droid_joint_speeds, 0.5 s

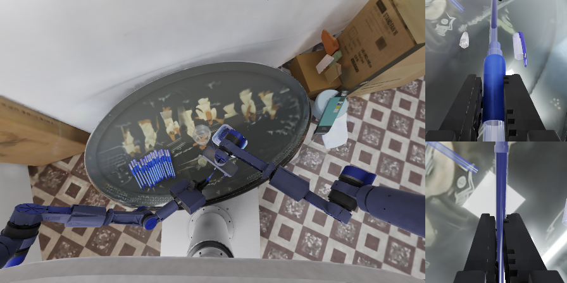R joints -55 95 31 -66 8 78 93, 305 -32 57, -1 0 -100, -59 -81 1, 3. L joints 54 74 21 -61 90 44 -166, 222 31 54, 55 -70 -45, -51 -71 49, 10. Base. Head 0 76. Camera 216 0 932, 22 0 -97, 2 -100 0

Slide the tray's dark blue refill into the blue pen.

[-0.01, 0.00, 0.00, 0.00, -0.01, 0.00, 0.00, 1.00, 0.00, 0.00, 0.00, 0.00, 0.00, 0.00, 0.00, 1.00, 0.000, 0.000, 0.000, 0.00, 0.00]
